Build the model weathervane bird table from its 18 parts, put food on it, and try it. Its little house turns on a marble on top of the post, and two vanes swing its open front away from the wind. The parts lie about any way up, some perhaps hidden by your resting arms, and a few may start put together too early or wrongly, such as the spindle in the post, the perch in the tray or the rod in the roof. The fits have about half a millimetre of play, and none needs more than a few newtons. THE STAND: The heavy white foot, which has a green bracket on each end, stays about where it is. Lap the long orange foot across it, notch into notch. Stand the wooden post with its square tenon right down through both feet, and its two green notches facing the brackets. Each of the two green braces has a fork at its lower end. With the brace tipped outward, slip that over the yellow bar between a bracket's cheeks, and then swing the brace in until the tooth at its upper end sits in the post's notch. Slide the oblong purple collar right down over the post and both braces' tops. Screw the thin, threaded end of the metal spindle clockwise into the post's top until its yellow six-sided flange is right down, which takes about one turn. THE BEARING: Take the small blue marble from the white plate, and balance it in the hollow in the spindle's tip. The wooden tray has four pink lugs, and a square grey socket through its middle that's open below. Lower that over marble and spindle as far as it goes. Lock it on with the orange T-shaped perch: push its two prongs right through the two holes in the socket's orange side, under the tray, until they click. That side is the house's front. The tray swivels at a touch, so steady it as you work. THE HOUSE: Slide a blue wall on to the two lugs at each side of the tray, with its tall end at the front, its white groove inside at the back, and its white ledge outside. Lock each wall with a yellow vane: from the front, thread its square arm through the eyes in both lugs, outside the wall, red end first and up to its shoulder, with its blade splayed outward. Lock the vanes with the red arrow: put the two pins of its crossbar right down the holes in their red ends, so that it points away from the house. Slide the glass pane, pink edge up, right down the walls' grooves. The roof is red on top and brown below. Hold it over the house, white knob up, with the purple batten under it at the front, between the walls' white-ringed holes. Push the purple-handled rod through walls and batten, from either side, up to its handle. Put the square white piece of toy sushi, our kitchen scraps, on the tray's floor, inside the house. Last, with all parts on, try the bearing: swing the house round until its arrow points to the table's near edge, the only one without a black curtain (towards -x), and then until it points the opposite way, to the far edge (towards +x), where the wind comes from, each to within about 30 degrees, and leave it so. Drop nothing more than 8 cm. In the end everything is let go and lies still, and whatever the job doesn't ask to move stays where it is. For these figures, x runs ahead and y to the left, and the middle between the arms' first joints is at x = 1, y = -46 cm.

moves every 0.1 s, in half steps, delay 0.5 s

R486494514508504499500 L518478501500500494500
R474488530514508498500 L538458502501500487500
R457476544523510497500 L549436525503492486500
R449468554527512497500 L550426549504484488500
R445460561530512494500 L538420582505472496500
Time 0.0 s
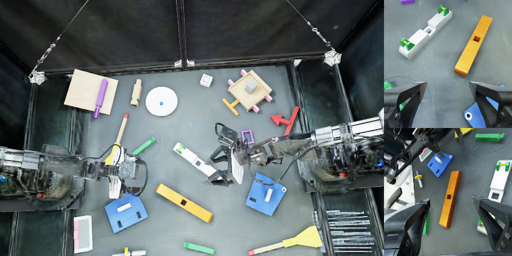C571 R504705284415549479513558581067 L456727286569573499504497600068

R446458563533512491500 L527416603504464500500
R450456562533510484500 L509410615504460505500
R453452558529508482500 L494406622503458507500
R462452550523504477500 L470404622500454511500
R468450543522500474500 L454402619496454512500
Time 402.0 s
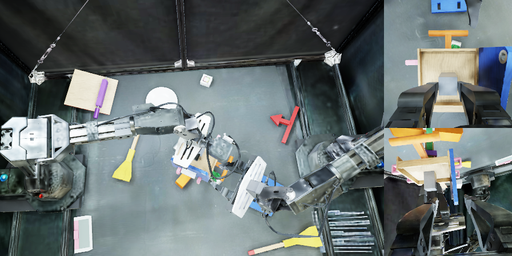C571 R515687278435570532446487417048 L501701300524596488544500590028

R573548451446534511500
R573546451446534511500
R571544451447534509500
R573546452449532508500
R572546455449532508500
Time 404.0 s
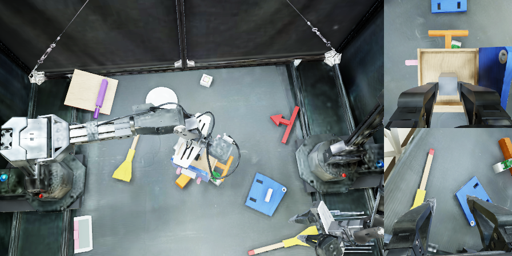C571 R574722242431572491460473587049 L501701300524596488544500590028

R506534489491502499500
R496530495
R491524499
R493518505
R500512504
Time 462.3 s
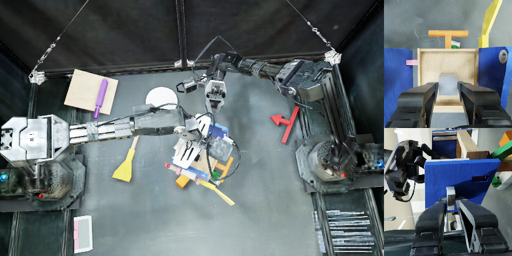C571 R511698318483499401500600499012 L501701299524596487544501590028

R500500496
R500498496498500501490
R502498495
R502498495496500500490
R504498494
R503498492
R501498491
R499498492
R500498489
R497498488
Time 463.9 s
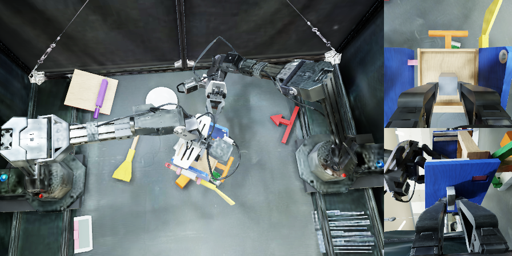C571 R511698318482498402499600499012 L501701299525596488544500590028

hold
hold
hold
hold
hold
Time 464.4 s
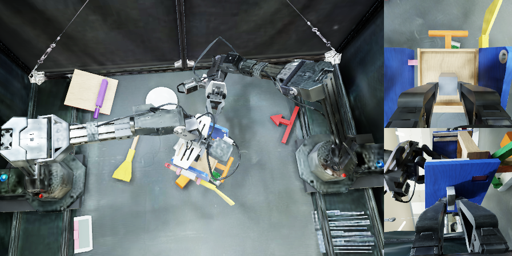C571 R511698318481498402499600498012 L501701299524596488544500590028

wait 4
R499502498497498499490
R497500493
R495500489496496500490
R491500484
R491502482
R492502486
R491502482
R500500500500500500490
R500500500
hold
hold
R500502500
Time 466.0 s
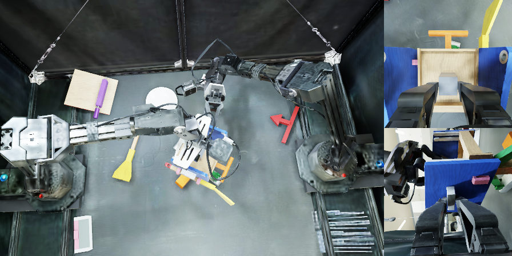C571 R510698316483498401499600498012 L501701299524596488544500590028

R498502501497500499490
R497502499
R496502500
R493502494
R491502489
R489502483
R489502483
R491500482
R490502480
R491502482
R491500484
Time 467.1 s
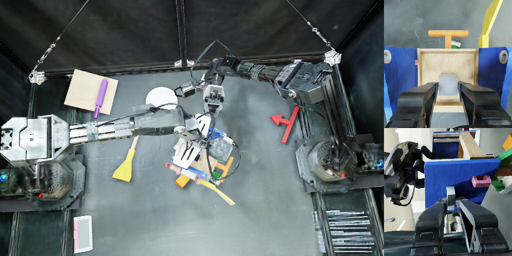C571 R509698314483498401499600498012 L501701299524596488544500590028

R491500484
R491500484
R491500484
R491500484
R491502484
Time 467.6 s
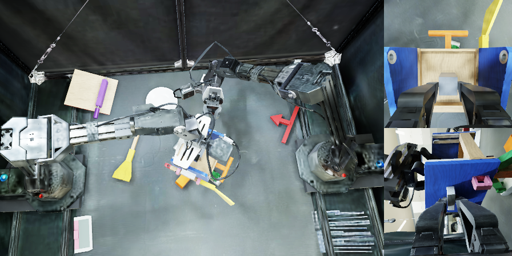C571 R508698313483498402499600498012 L500701299524596487544501590028

R491500484
R495502489
R498500494
R499502498
hold
R498502496
R498502496500500500514
R498502496500500500514
R497502499500500500511
R497506499
R497508499
R497508499
R497506499
R497508499
R497508499
R499506498
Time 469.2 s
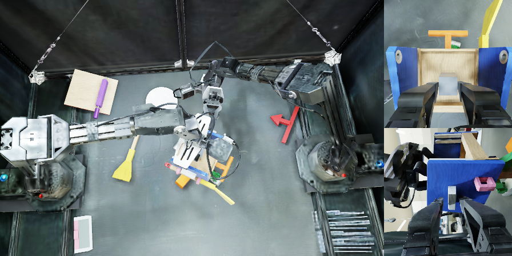C571 R508697313483497402499600497024 L501701299524596488544500590028

R497506499
R497506499
R497508499
R497508499
R499506498
R497506499
R497508499
R497506499
R499506498
R497508499
R497508499
R499506498
R499506498
R499506498
R497506499
R497506499
R499506498
R499506498
R497506499
R497506499
R499506498
R497506499
R499506498 L500500500500500500514
R497506499 L497502499500500500514
R499506498 L499500498500500500512
R499506503 L498502496
R500506504 L496500495
R500506504 L496500495
R500506504 L496500495
R500508504 L498500496
R500506504 L496502495
R500506504 L498500496
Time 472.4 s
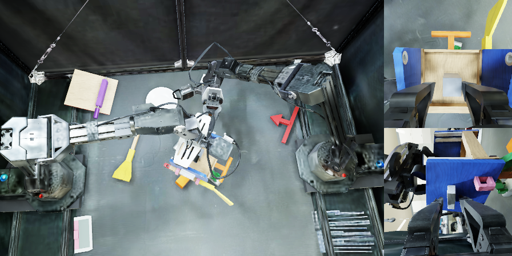C571 R508697312483498401499600498024 L500701300524596488544500590040

R499506503 L497500497
R500506504 L498500496
R500506504 L498500496
R499504503 L498500496
R500506504 L498500496
R500504504 L498500496
R500506504 L497500497
R499504503 L497502497
R500504504
R500504504
R500506504
R500506504
R501506502 L500498496
R500504504
R500504504
R502506504
R501506502
R503504518 L496482502
R506504534 L491468504
R510506561 L488438507
R512510582 L487412512
R545492562515494489500 L474394521499490498500
R575474530531484481500 L459390528496478502500
R598454490551474477500 L441418540491454510500
R608442464562470477500 L427448543488436518500
R606446454570472480500 L420482548487426521500
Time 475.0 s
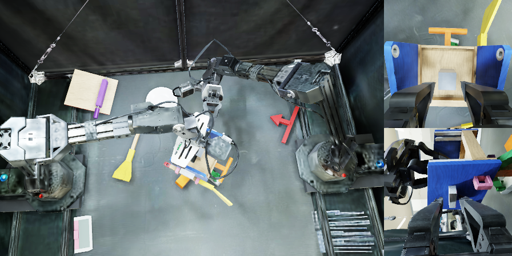C571 R509697318485498401499600498024 L498695300522597487544502590040

R602450449573474483500 L418506547488424522500
R593460449576478490500 L414530544488424524500
R586464452578482496500 L415544546488424524500
R572474455580488506500 L417560545489424526500
R562480457579492513500 L417572545489424526500
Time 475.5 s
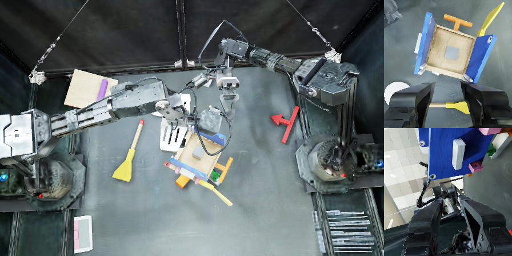C571 R528688317504535406512593535024 L485682307517598488508511599040

R546488459574494522500 L416588543489424526500
R534494462568496528500 L418598542491426525500
R518502471559500532500 L425602538493432525500
R506506478548502532500 L430602535492438523500
R497510486537502528500 L440596529493448520500
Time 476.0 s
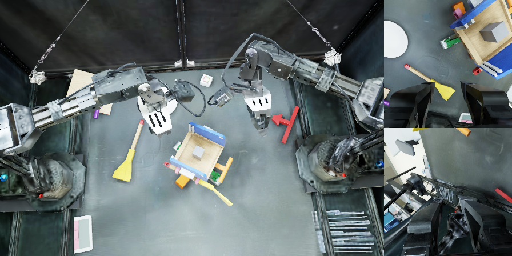C571 R546679304515582444504556583024 L467692316505599485447516584040

R492512490530502525500 L448594526495454519500
R491514493523502519500 L456586518494464518500
R488514496517502515500 L462578513495470515500
R487514499513504510500 L472564505496480512500
R488514503509504505500 L482556499497490508500
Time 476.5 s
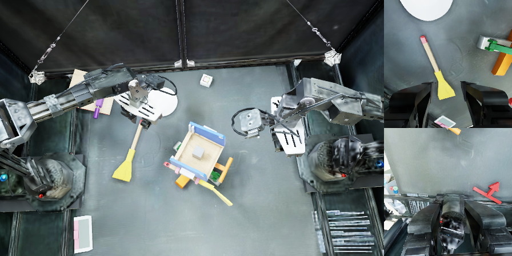C571 R552676296492598484492515599024 L451713324498598480411508545040

R488512503505504502500 L489542494498496505500
R490512506 L490532496
R490512506 L492522497
R490512506 L492516497
R490512506502504495500 L492512497
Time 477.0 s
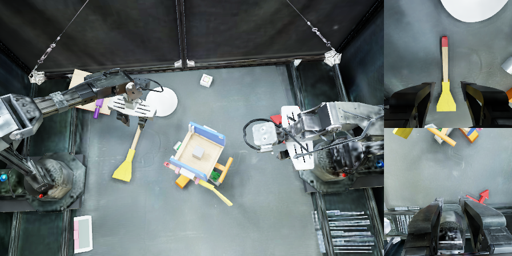C571 R551677293479598496491502600024 L445727327496597477403502526040

R490512506502504495500 L493510499
R490512506 L492512497
R490512506 L492512497
R489510505 L492512497
R490510506 L495510498
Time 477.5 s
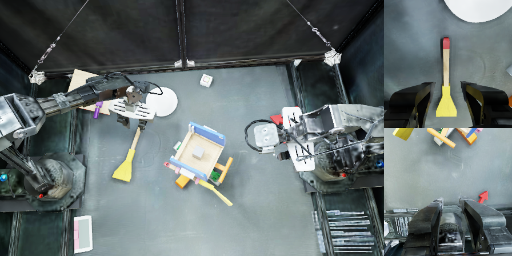C571 R551677293478597496491502600024 L445730326496597477403502525040

R491508504 L495510498
R493508505 L495508498
R493506503 L496506500
R493506503 L496506500
R493506503 L495506498
R493506503 L496506500
R493506503 L496506500
R493504503 L496506500
R494502502 L496504500
L496506500
L496506500
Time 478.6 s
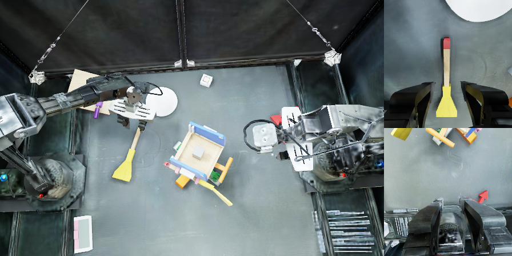C571 R551678294479598497492501600024 L445730326495597477403501525040

L496506500
L496506500
L496506500
L496506500
L496504500
L496504500
L494516496
L494528492
L493538488
L491544484
L494542485
L496540484
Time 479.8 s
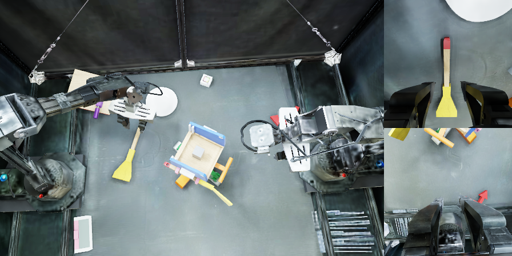C571 R550678294480598498492501600024 L444730326495597477403501525040

L497534486
L495528489
L494520492
L497514493
L496510495
